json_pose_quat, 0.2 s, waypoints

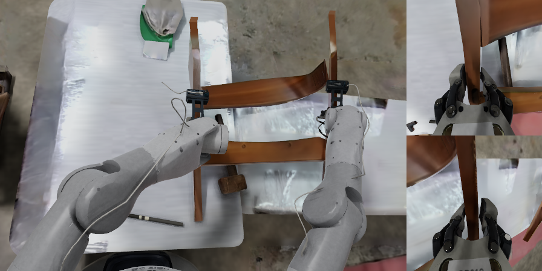R 649 -632 135, 55 -42 -72, -20 -91 37, 27. L 566 -123 115, 54 -1 -84, 1 -100 2, 29. Camera 154 13 1002, 39 -17 -91, 0 -98 18
{"right": {"position": [0.649, -0.632, 0.135], "rotation": [0.213, 0.927, -0.038, 0.305], "gripper": 0.027}, "left": {"position": [0.566, -0.123, 0.115], "rotation": [0.010, 0.960, 0.008, 0.280], "gripper": 0.029}}

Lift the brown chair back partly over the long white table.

{"right": {"position": [0.648, -0.630, 0.130], "rotation": [0.210, 0.930, -0.037, 0.301], "gripper": 0.000}, "left": {"position": [0.568, -0.120, 0.115], "rotation": [0.006, 0.960, 0.012, 0.280], "gripper": 0.000}}
